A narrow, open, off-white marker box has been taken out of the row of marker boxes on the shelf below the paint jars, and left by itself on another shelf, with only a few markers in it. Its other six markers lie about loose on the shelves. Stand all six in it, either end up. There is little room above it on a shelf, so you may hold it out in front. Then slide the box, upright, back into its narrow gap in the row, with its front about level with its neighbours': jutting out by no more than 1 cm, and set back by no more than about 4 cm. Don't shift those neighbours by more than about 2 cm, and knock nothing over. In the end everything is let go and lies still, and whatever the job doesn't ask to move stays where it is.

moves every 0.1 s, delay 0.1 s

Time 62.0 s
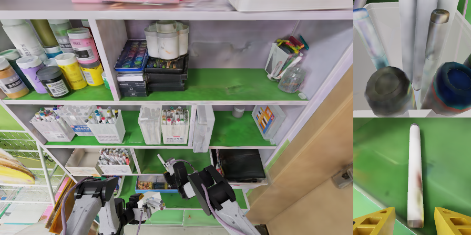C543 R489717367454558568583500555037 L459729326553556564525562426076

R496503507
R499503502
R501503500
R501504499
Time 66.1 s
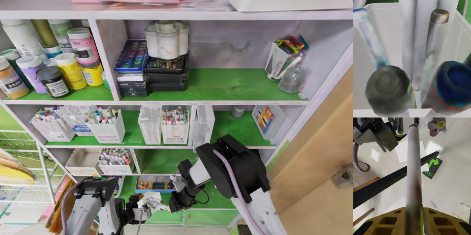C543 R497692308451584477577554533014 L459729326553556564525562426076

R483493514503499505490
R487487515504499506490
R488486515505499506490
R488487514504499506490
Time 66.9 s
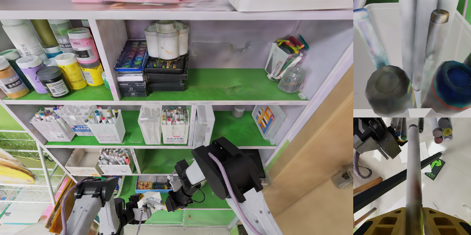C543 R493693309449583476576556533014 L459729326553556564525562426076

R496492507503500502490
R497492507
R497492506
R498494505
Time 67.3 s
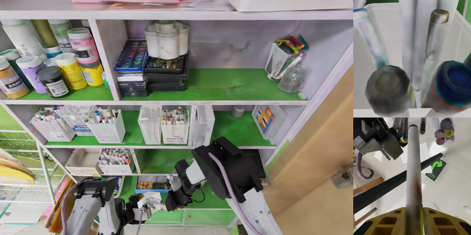C543 R493693309448582477575557533014 L459729326553556564525562426076

R499496503
hold
R502502498
R502502497
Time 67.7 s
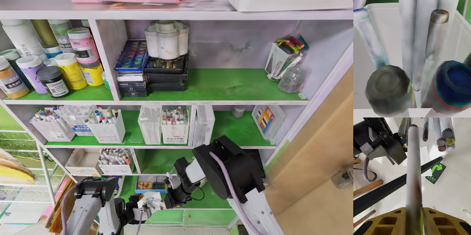C543 R492691311447582479575557534014 L459729326553556564525562426076

R502502498
R502502498
R502502498
R502502498
R502502498
R502501498
R501501498
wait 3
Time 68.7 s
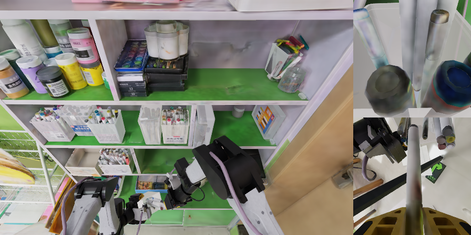C543 R492691311447582478575557534014 L459729326553556564525562426076

R500502498499499499490
R499503495
R497504493499498499490
R496506491498497499490
R494512491498497499490
R493517492498497499490
R491523496498497499490
R490528499498498499490
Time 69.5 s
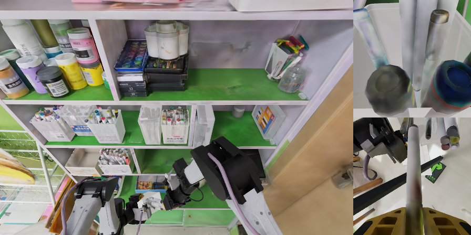C543 R490692310447582478574557536014 L459729326553556564525562426076

R492530501499498499490
R493530502
R496523499
R498517496
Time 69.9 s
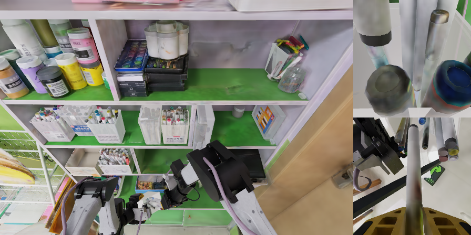C543 R488698313447582478573557537014 L459729326553556564525562426076

R499513494
R499512494
R499512494
R500511493
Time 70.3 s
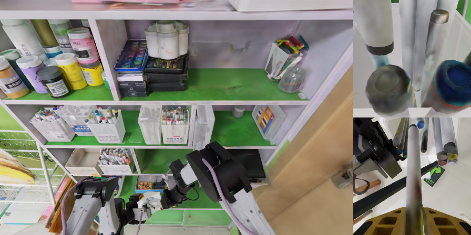C543 R487699313447582478573557538014 L459729326553556564525562426076

R501507495
R500503499
hold
hold
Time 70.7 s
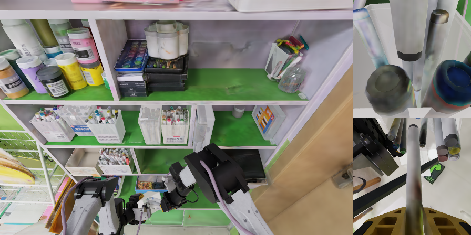C543 R487702311448582476573557537014 L459729326553556564525562426076

hold
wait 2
R501504499499500499490
R501508498497500498490
R498513502497500498490
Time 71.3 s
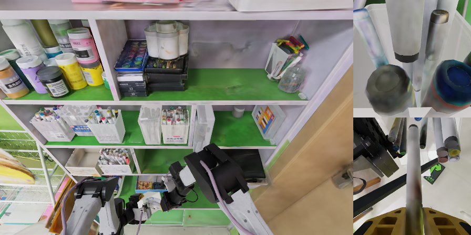C543 R487702312449582476574557537014 L459729326553556564525562426076

R494515506497500498490
R491517511
R491518513
R490519516501500500507
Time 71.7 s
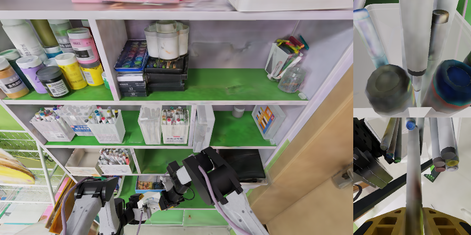C543 R485707314450582473574557536014 L459729326553556564525562425076

R489519518
R489516518503500501500
R489512519504500502500
R491507515504500502500
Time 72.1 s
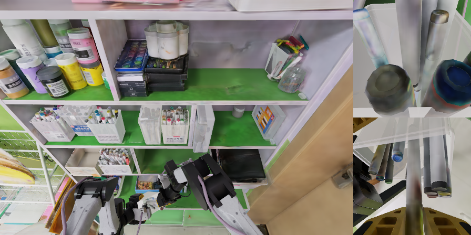C543 R481713320449582474573557536014 L459729326553556564525562425076

R493504512503500502500
R496502507502500501516
R498501504501500500516
R507492499500500500509
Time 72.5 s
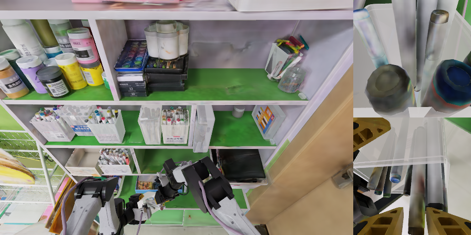C543 R479715324448582476572557538025 L459729326552556564525562425076

R515485495
R527475487500500499506
R530462492503501501505
R536459491506501503527 L500486500498498499490
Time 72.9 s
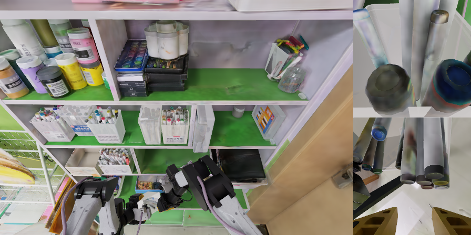C543 R486715314451582470574557536033 L459729326552556564525562425076

R542467483507502503525 L500474498496495497490
R548479467504501502535 L499448500492489495490
R551488456501500500524 L499427509491484494490
R541489465502500501522 L498412518492481493490
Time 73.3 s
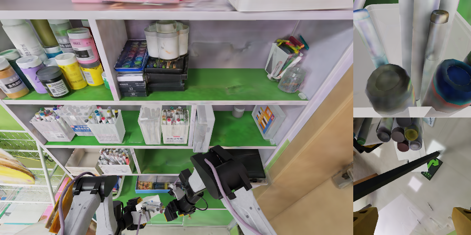C543 R500709303449582473573557537077 L459721319551561560532552421076

R530486479504500502512 L496410519492478492490
R514484499506500502506 L493412516493475490490
R505484509506500502500 L492416510493473487490
R500486515506501502500 L490418511496470484490
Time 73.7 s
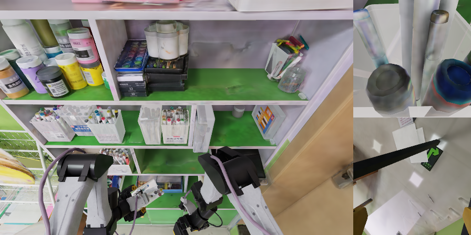C543 R510709291450582471573558536094 L459692322544563565552541425076

R500487514505501502500 L488417515500468481490
R500487513504502501500 L486416520505465478490
R500487513504502501500 L484414524510462476490
R500490512504502501500 L481414525512459475490
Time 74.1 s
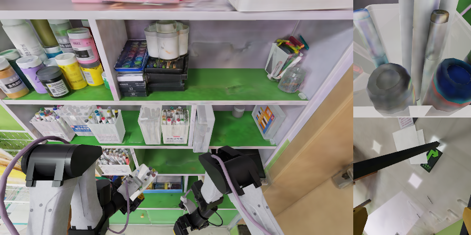C543 R510708292449582473573558538094 L457665324534555576578528444076

R501495507 L478415524512458474490
R502499500 L476420528513458475490
R502500498 L474425532514459476490
L477451534511469484490
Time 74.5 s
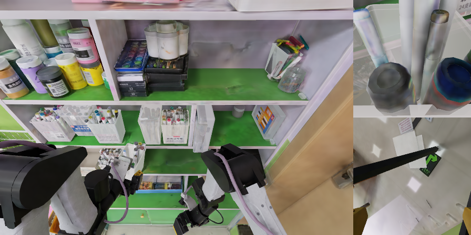C543 R510706295448582476572557539094 L455641331517541590597510478076

L481470538509478490490
L485481530507486496490
L489487519505491499490
L491492510503493501490
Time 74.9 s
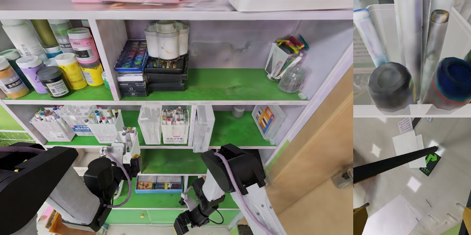C543 R510706295448582476573557538094 L452633339505534594600499495076

L491493509503494502490
L491492509504494502490
L492492509503494502490
L493492508503495502490
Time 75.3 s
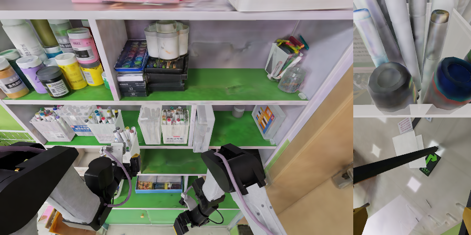C543 R510705295448582476573557538094 L451633339504534594600498497076

L495493506503496501490
L497496503
L499497501
L501498501
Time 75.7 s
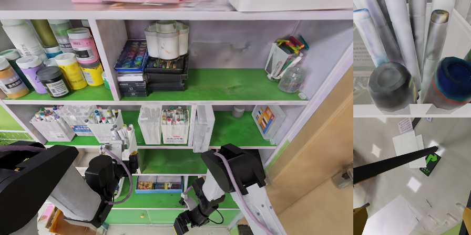C543 R510705295448582476573557538094 L449632341499532595600500501076

L502498501
L502498501
L502499500
hold
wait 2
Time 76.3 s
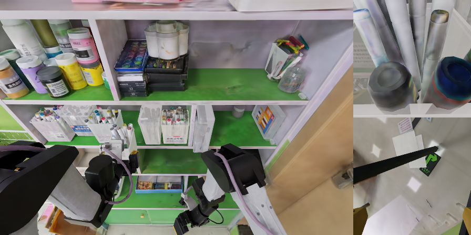C543 R510705295448582476573557538094 L450631341499532595600500501076

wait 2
L500501503
L499502506
L498504513
L497507518
L496510524
L497511528500501501490
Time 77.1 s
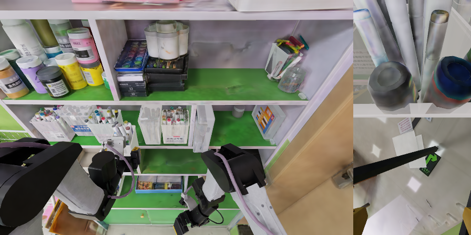C543 R510705295448582476573557538094 L450631346499530595600500501076

L496511530
L496511530
L497509527
L497508525500501501490
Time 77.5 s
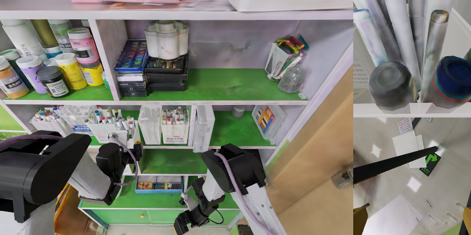C543 R510705295448582476573557538094 L450634356499529596600499501076

L496507518
L496508513
L495507506
L496505503
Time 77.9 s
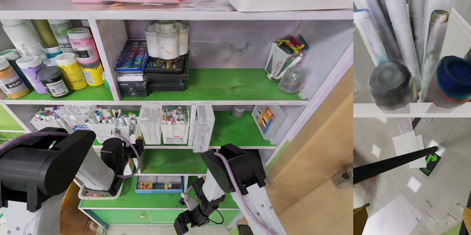C543 R510705295448582476573557538094 L450635362499528596600499501076

L496505501499501501515
L496505501499501501515
L496505501498501501513
L498510498497501501500
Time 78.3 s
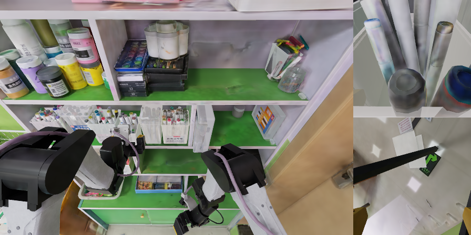C543 R510705295448582476573557538094 L450634364499526597600498502089

L499510497496501501500
L499510497497501502500
L500514487495501501500
L500517478494500501500
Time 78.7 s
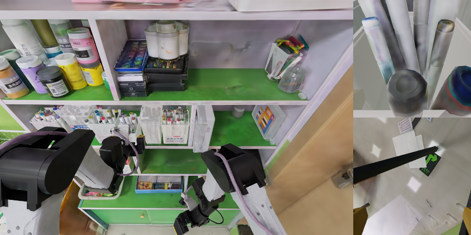C543 R510705295448582476573557538094 L450635364500527596600499501089

L500523466492500501500
L501523459491500501500
L501520460492499500500
L502514464494499500500
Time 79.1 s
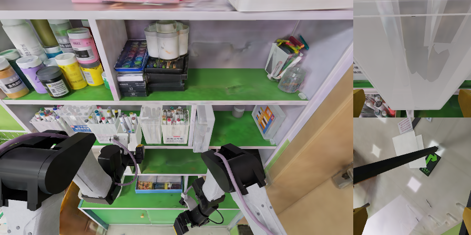C543 R510705295448582476573557538094 L449642354500535593600500500089

L503504477497499500460
L502499486499499500460
L500495493500498499462
L500495494500498499480
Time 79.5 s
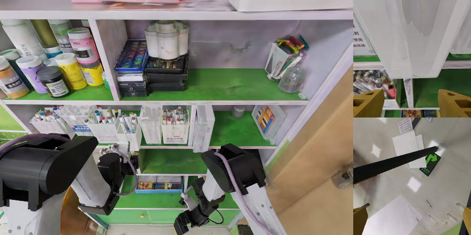C543 R510705295448582476573557538094 L450646348501540592600500499046

L500494494501498499490
L500494494
L500494496
L500494499
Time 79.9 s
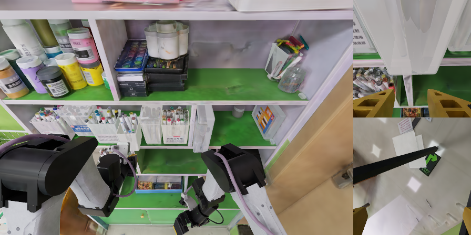C543 R510705295448582476573557538094 L450646347501540592600500499031

L498497510
L496500520502499500500
L496500529
L496504531
